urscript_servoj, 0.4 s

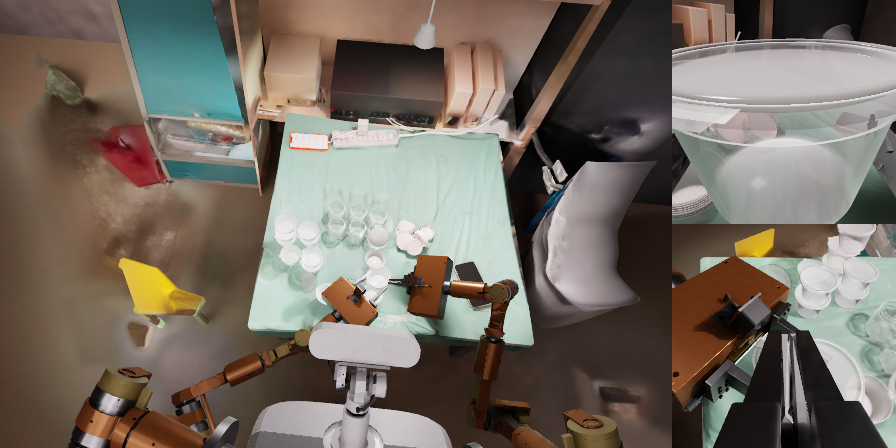R joints 160 -89 -72 -103 50 101 -64, 423 -101 272, 19 82 -54, 98 -15 11, 0. L joints 30 93 -48 -76 -97 -17 85, 459 -62 151, 73 -68 -4, -67 -73 11, 58. Camera 26 39 1441, 43 3 -90, 10 -100 2
servoj([2.7893, -1.5589, -1.2487, -1.7913, 0.8651, 1.7655, -1.1175]) # right
rq_move(255) # right
servoj([0.5233, 1.6249, -0.8335, -1.3322, -1.6988, -0.2917, 1.4760]) # left
rq_move(80) # left

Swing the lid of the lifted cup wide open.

servoj([2.7870, -1.5606, -1.2532, -1.7889, 0.8606, 1.7636, -1.1183]) # right
servoj([0.3650, 1.7215, -0.6199, -1.1607, -2.0577, -0.4471, 1.7736]) # left
rq_move(101) # left
